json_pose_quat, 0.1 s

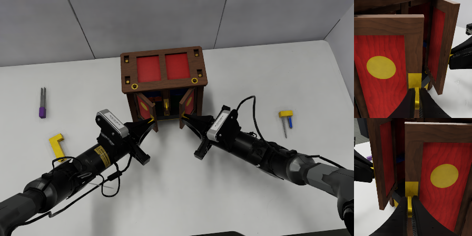R 392 -46 150, 58 78 -21, 80 -60 -4, 4. L 389 51 151, 59 -75 -31, -77 -63 5, 4. Camera 156 6 760, 37 -4 -93, -9 -100 1
{"right": {"position": [0.392, -0.046, 0.150], "rotation": [0.292, -0.703, -0.337, -0.554], "gripper": 0.004}, "left": {"position": [0.389, 0.051, 0.151], "rotation": [0.270, 0.738, -0.334, 0.521], "gripper": 0.004}}

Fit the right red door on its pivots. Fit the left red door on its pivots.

{"right": {"position": [0.392, -0.046, 0.144], "rotation": [0.292, -0.709, -0.336, -0.547], "gripper": 0.000}, "left": {"position": [0.389, 0.053, 0.145], "rotation": [0.266, 0.743, -0.332, 0.517], "gripper": 0.000}}
